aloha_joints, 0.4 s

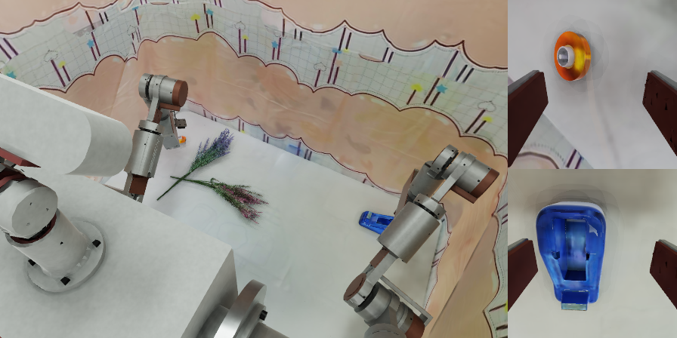R joints 138 -93 -71 -74 -18 118 70, 539 -380 72, 1 0 -100, -100 1 -1, 71. L joints 50 107 79 85 -152 105 61, 526 353 81, 26 13 -96, -71 -65 -28, 59. Camera -35 -224 920, 54 27 -80, 45 -89 0
[0.879, 1.869, 1.380, 1.485, -2.648, 1.826, 1.057, 0.70, 2.411, -1.619, -1.238, -1.296, -0.312, 2.068, 1.230, 0.84]

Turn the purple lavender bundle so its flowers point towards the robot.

[0.827, 1.865, 1.354, 1.456, -2.656, 1.902, 1.008, 0.71, 2.409, -1.629, -1.251, -1.327, -0.319, 2.099, 1.228, 0.83]
